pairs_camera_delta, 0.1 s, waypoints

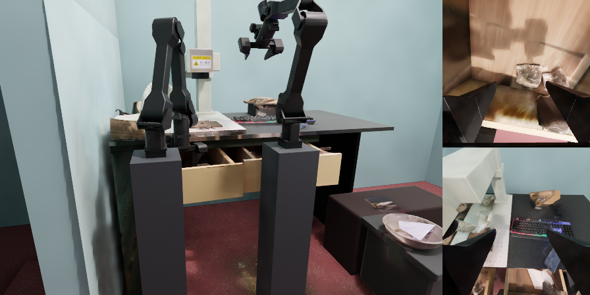R 150 -390 1155, -19 39 90, 97 -6 24, 86. L -146 80 1004, -1 97 24, 87 -11 49, 86. Camera 237, 0 -96 -27

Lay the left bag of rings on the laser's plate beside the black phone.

R: position x=+0 y=+0 z=+0 | L: position x=+14 y=+16 z=+18 rotation rx=+0.1 ry=-7.2 rz=-2.1
